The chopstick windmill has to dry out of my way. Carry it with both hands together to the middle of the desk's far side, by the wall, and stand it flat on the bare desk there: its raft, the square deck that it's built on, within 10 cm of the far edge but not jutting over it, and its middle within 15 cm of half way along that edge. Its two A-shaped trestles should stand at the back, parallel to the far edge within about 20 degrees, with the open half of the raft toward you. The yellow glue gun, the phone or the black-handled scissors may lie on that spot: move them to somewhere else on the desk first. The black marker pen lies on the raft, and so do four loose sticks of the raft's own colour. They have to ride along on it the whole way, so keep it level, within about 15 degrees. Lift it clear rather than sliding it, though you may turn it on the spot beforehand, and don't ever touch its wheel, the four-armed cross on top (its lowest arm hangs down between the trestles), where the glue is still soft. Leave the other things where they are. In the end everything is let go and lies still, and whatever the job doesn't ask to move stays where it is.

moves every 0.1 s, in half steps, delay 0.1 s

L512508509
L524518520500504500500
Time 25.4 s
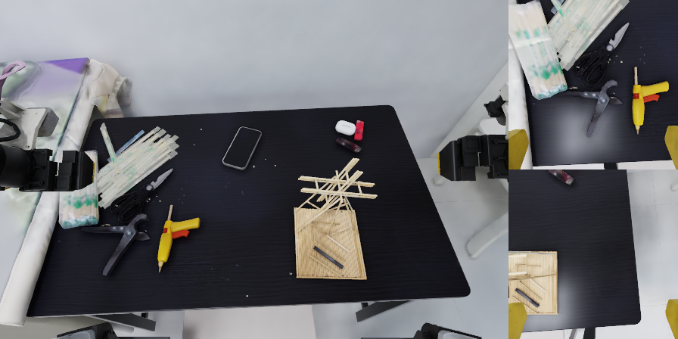C557 R588603316500588547600502497094 L411605319501590544600500499095

L540532537500506500500
L552538550502506499500
L555540559504504499500
L556540563506504499500
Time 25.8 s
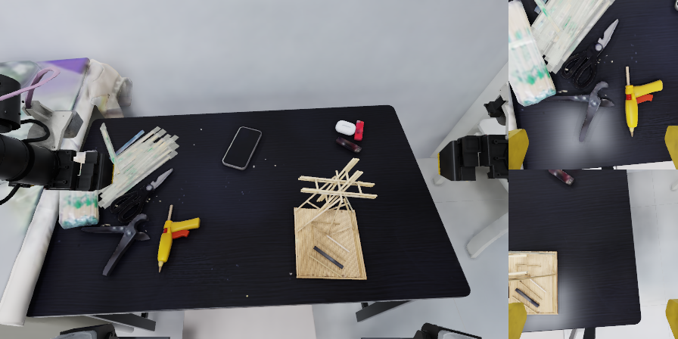C557 R588603316500588547600502497094 L418610323504591541600499494095

L555536567508502500500
L555538567508502500500
L540526555508500500500
L540526553508500500500
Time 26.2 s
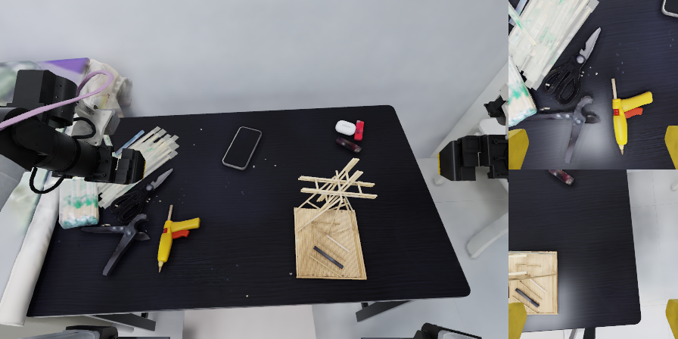C557 R588603316500588547600502497094 L428618331505591540599499489095

L544528556508502500500
L557536561508504500500
L545532550506502499500
L545532550506502499500
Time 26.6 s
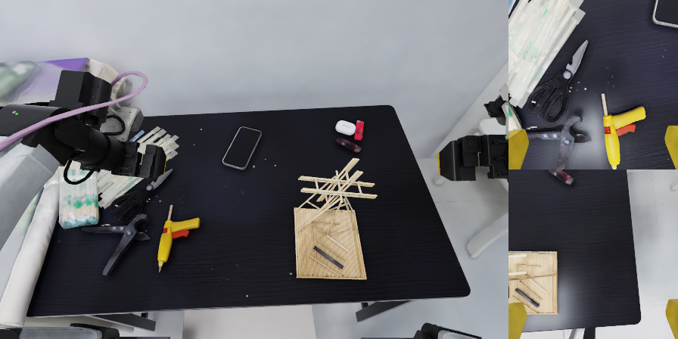C557 R588603316500588547600502497094 L435624337507591541599499486095

L549530553507502498500
L559536562506504499500
L547530551506504499500
L547526553509504498500
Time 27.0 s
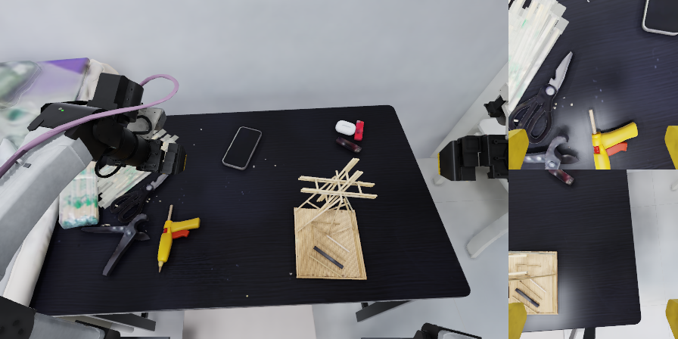C557 R588603316500588547600502497094 L443631344508591540598499482095

L550520558511504499500
L560528564509506498500
L552522556509504498500
L552516558511504497500
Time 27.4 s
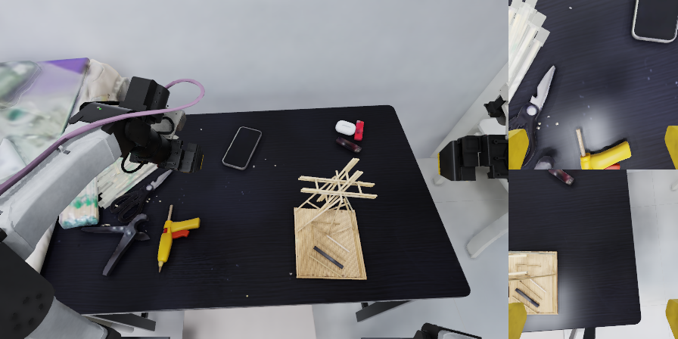C557 R588603316500588547600502497094 L450638350509592539598500479095

L555510561511504497500
L565516570511506497500
L556514557509506496500
L553520554509506498500
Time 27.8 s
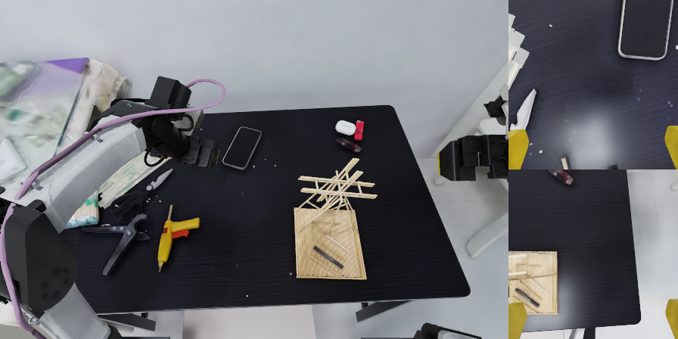C557 R588603316500588547600502497094 L458644357511591540597499475095

L554518557509504498500
L566522568511506497500
L556518555509506496500
L555522553507506498500
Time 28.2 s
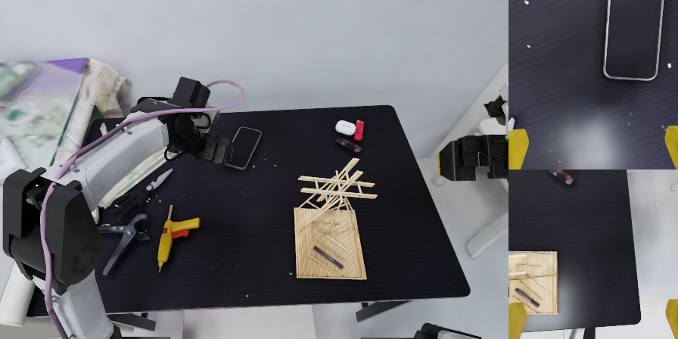C557 R588603316500588547600502497094 L466650364512591540596500472095

L556520555507506498500
L563520561509506496500
L556524547507506498500
L546520538504506499500
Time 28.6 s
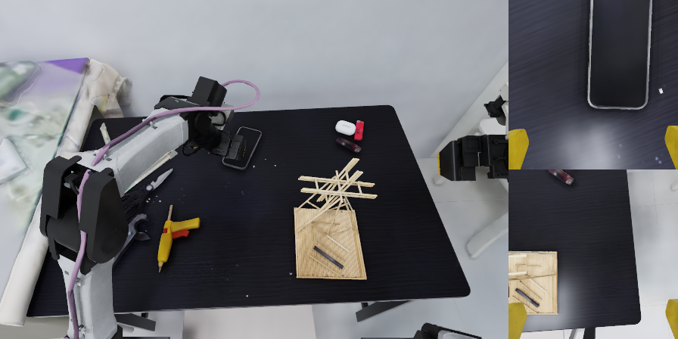C557 R588603316500588547600502497094 L474655371514590540595499468095

L538512536505504497500
L535506535507504498500
L531508526
L528508521
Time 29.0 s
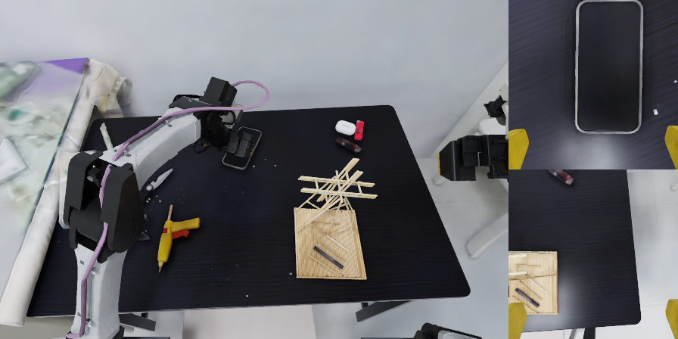C557 R588603316500588547600502497094 L478659375515590541594499467095

L526506521
L524504520502504499500
L522504518
L521508515
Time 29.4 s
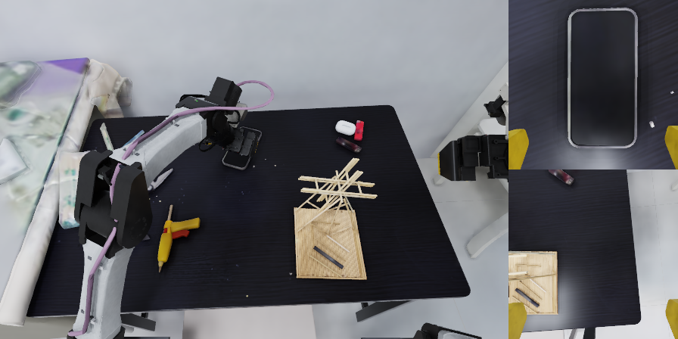C557 R588603316500588547600502497094 L481660378516589542594499466095

L518508509
L517506506
L514504503
L512500503
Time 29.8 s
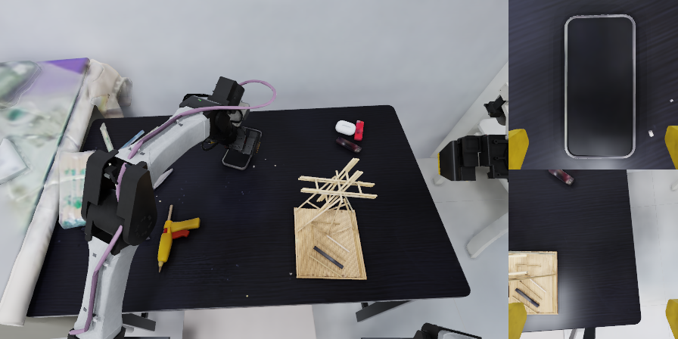C557 R588603316500588547600502497094 L482661379516589542594499466095

L510500502
L510500502
L510500502
L510500500
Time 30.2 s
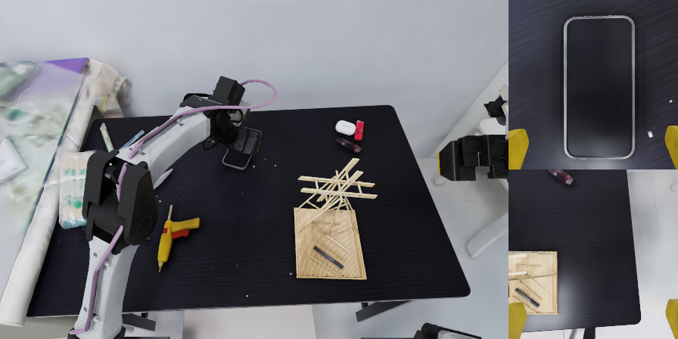C557 R588603316500588547600502497094 L483661380516589542594499465095

L506502499
hold
hold
hold
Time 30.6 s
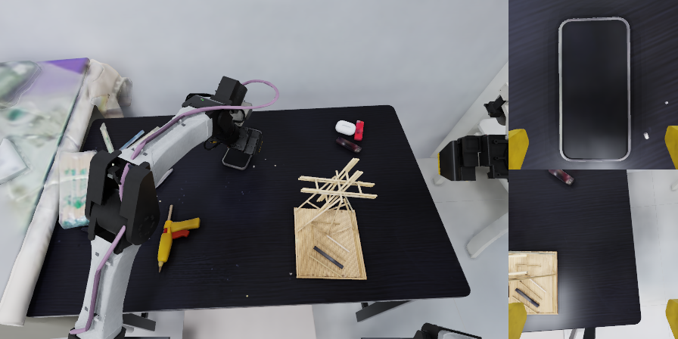C557 R588603316500588547600502497094 L484661379516589542594499465095

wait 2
L503516511
L507530520500502500500
L509548529
L509554529
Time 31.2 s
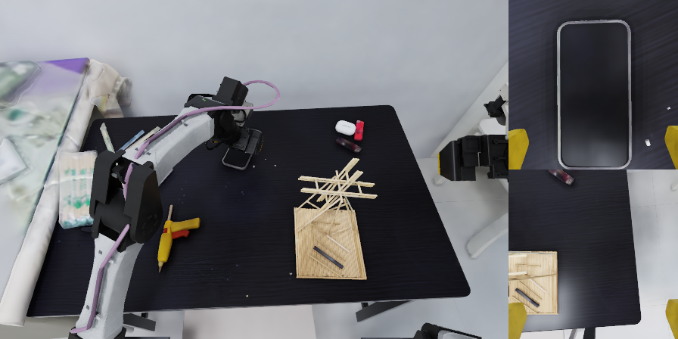C557 R588603316500588547600502497094 L485664381516590541594499465095

L509546529502504500500
L509530529504504499500
L509516529507504498500
L508506525507504498500
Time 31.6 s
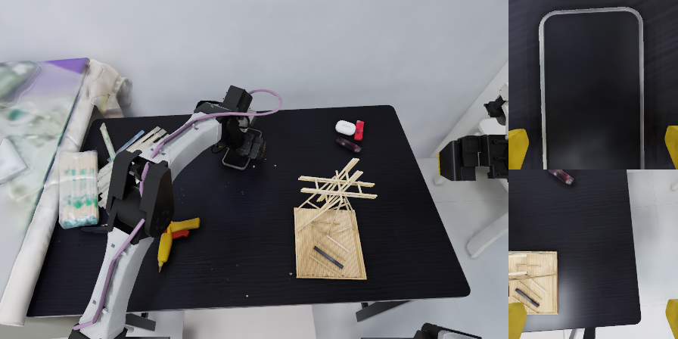C557 R588603316500588547600502497094 L486673384515591539593500464095

L506508518507502498500
L505510514505502497500
L501514511
L500520508
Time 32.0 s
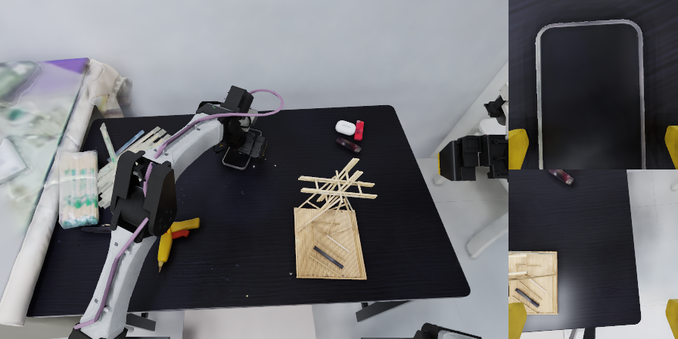C557 R588603316500588547600502497094 L487674386516590541593500463095

L501526506
L499526504
L498524501
L496520499
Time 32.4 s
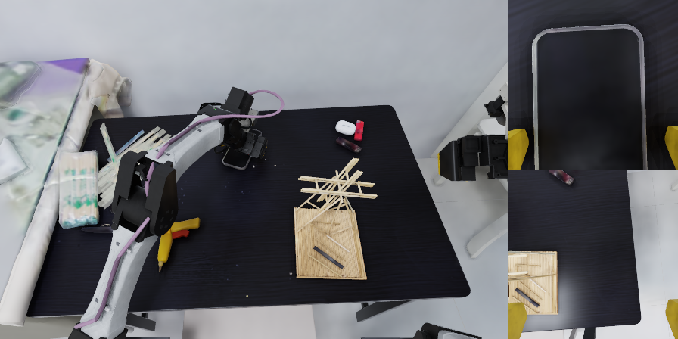C557 R588603316500588547600502497094 L488675387517589542593500463095

L496518499
L497518497
L497516497
L497516497
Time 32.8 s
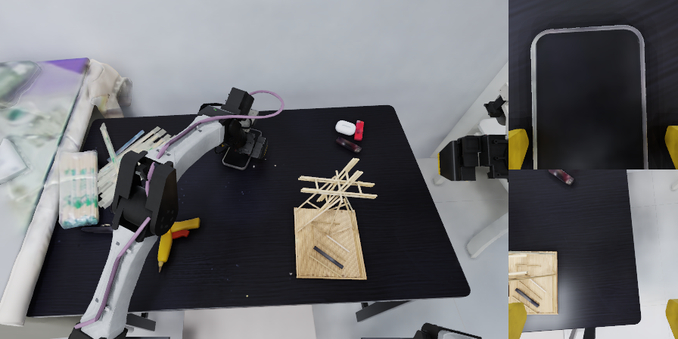C557 R588603316500588547600502497094 L488675387517589542593500463095

L497514497
L496508499
L496506499
L494506499
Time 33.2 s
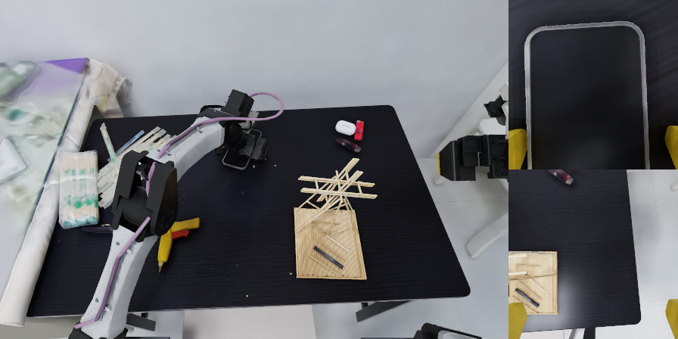C557 R588603316500588547600502497094 L488677387518589542593499462095

L493506496
L493506496
L493504496497500503460
L493504496498500501460
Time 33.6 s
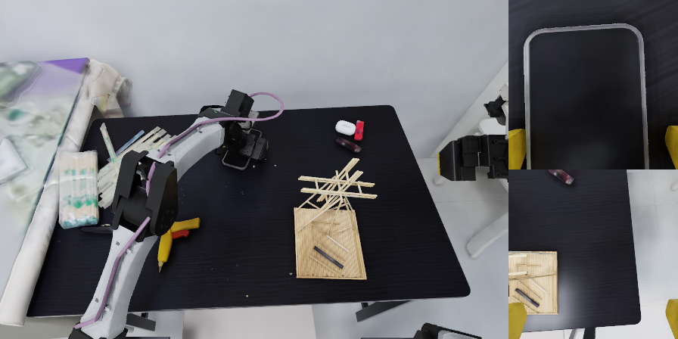C557 R588603316500588547600502497094 L488677387519589543592499462086

L493504496498500501460
L493504496497498503460
L493504496497498503460
L493504496497498503460
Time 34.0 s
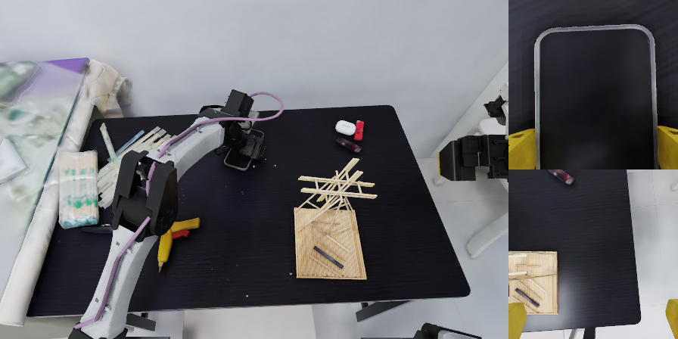C557 R588603316500588547600502497094 L489677387519589542592499461077

L493490496
L493474496
L493462494
L495448495
L499444477
L506440460
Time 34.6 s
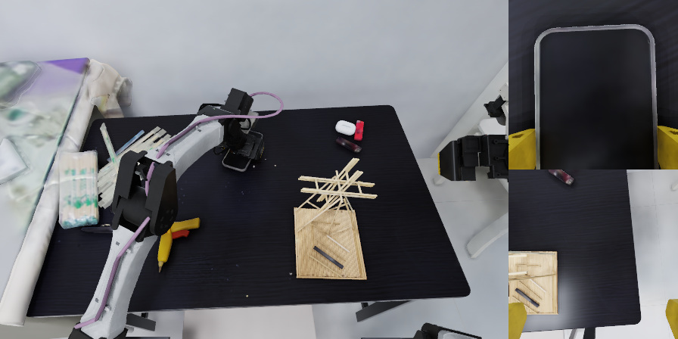C557 R588603316500588547600502497094 L487676385517591539592499462077

L508440434507500498490
L513438423509500496490
L525436426512500493490
L536436431516500492490
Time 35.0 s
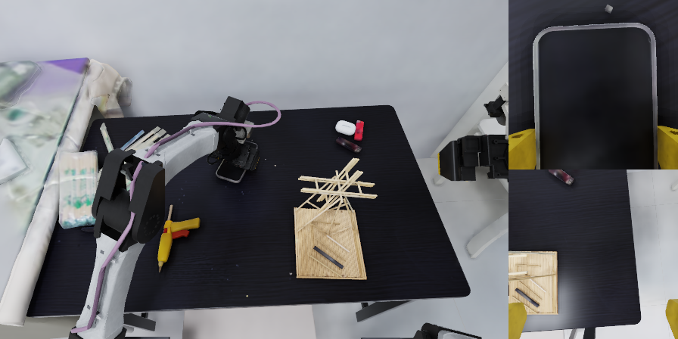C557 R588603316500588547600502497094 L483675373514593535593501462077

L539438435517498490490
L536436439519498488490
L534438438520498486490
L534438438520498486490
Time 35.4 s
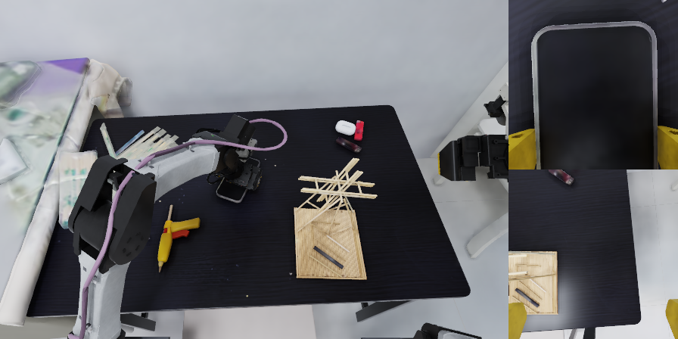C557 R588603316500588547600502497094 L484675358512594533592502461077

L535440443520496486490
L537444443520496486490
L536448447520496484490
L534450455520496484490
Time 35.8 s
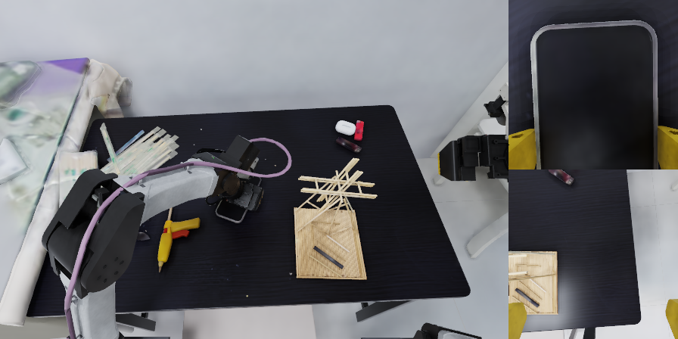C557 R588603316500588547600502497094 L485676343512594533592502461077

L533450475520496484490
L532458487520496484490
L531464493518496486490
L529468493518496486490
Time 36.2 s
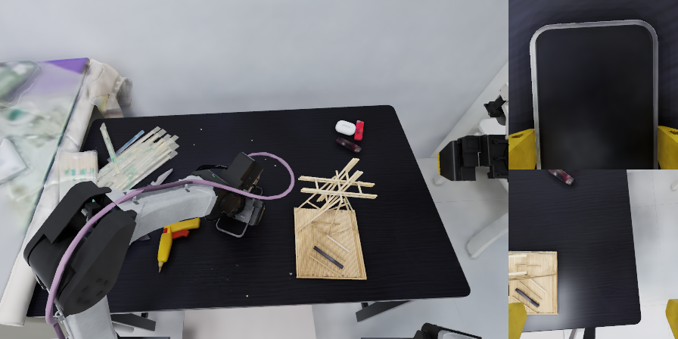C557 R588603316500588547600502497094 L486676336513593535592502461077

L529468493514498487490
L528474497513500489490
L526480504513500491490
L525486508513500491490
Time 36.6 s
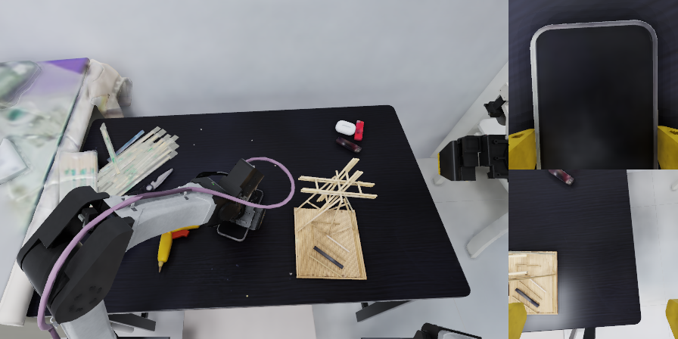C557 R588603316500588547600502497094 L486676333514592537592502462077

L525492508511500490490
L525496508511500490490
L525496506510500492490
L523496506510500492490
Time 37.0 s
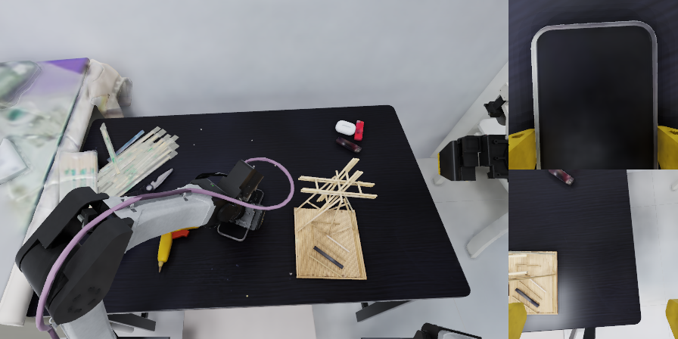C557 R588603316500588547600502497094 L487676334515591539592501462077

L523496506508500494490
L521496505508500494490
L521496505508500494490
L521496505508500494518
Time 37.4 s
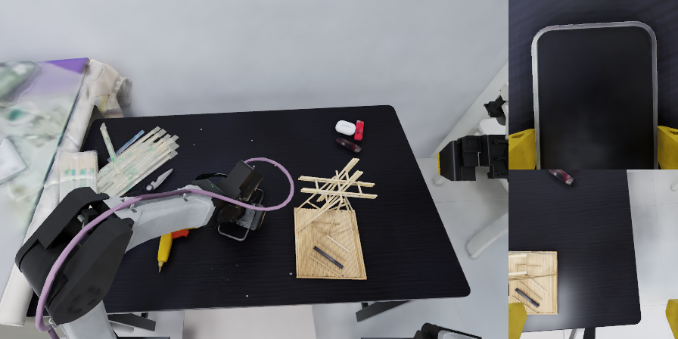C557 R588603316500588547600502497094 L487676334515591539592501462077

L521496505507500496518
L522496503507500496517
L520496501505500495500
L518496500505500495500
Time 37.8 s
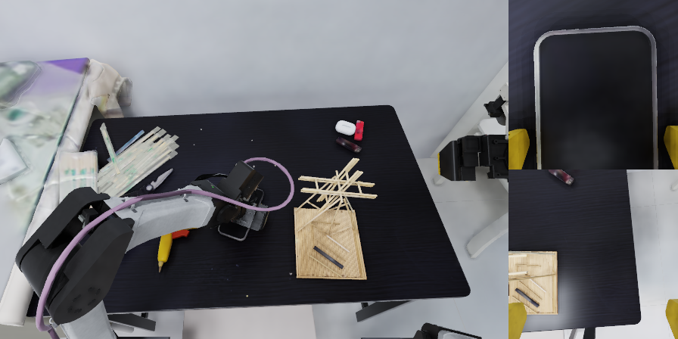C557 R588603316500588547600502497094 L487676334516590541593501462093

L516496500
L510496500
L505496503
L501496502
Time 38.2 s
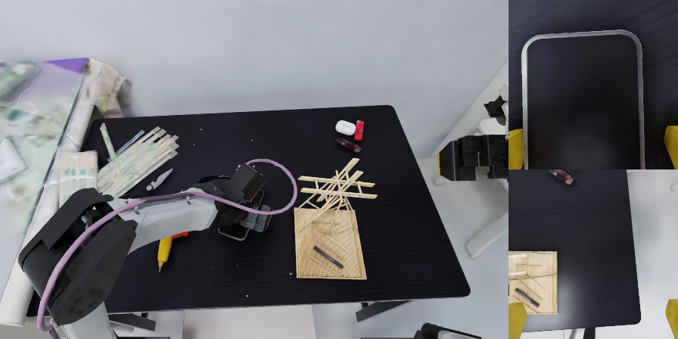C557 R588603316500588547600502497094 L489676334517589542593500462093

L501496502
L501496502
L501496502
L501496502
L501496502
L501498502
L501498502
L501496502
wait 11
R498508500502496500500 L501486502
R495518497506492501500 L501476502
R489538495514480501491 L502462500
R481546493522470501491 L502450500
